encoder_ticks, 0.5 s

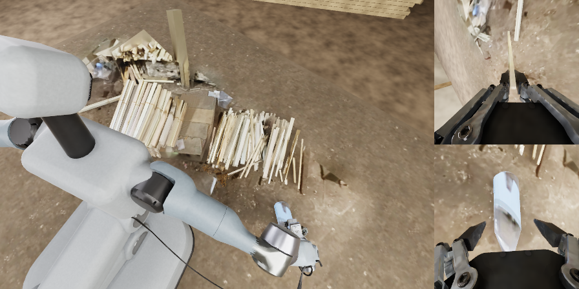R joints -67 11 -34 52 59 26 -23, 222 -699 107, 47 7 -88, 50 -84 21, 101. L joints 122 -22 -83 -52 -3 -6 44, 221 922 338, 43 34 -83, -47 -70 -53, 12. Camera -112 -439 1290, 46 21 -86, 41 -91 0
1280,2178,1664,2637,2716,2340,1788,101,3433,1800,1109,1458,2009,1975,2552,12

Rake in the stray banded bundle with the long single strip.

1280,2178,1664,2637,2716,2340,1788,101,3427,1805,1120,1470,2006,1974,2547,0
